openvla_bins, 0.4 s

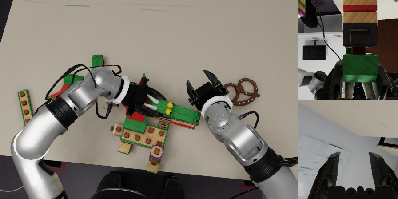R 115 -50 685, -22 -60 77, -82 54 19, 40. L 31 20 699, 83 37 42, 27 -92 28, 31. Camera 919, 0 -30 -95

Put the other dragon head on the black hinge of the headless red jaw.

128 128 128 128 128 128 124 128 128 129 128 128 128 0
